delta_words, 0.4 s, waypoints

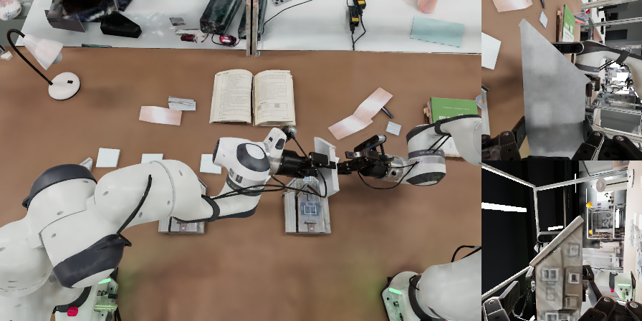R 281 904 369, -93 -37 -2, -37 93 0, 87. L 245 894 335, 92 38 -1, 38 -92 1, 72. Camera 1129, -1 93 38, 100 1 0

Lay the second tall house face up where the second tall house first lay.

R left 20 up 11 away 1 cw 1 open 1 L right 7 up 3 away 1 tipaway 0 close 40
